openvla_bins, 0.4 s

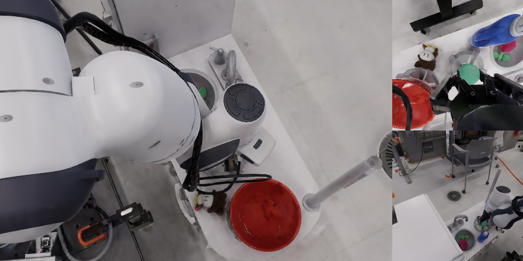R 65 45 979, -4 27 96, -13 -96 26, 56. Camera 981, 0 -34 -94

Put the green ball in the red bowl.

125 115 88 128 128 128 45
